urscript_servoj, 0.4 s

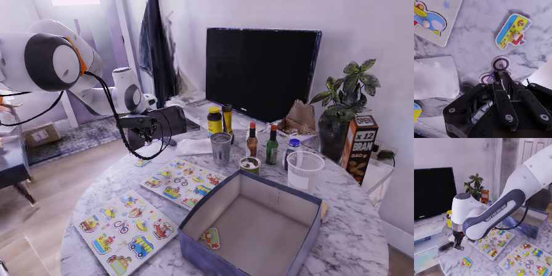R joints 29 57 3 -74 -9 145 3, 683 413 95, 21 8 -97, -54 84 -4, 12. Camera 147 -421 599, 66 58 -48, 64 -77 -6
servoj([0.5100, 1.0014, 0.0469, -1.2869, -0.1533, 2.5273, 0.0499])
rq_move(221)

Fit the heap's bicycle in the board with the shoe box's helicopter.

servoj([0.6206, 0.7457, -0.2032, -1.7750, -0.0586, 2.6532, 0.6821])
rq_move(255)
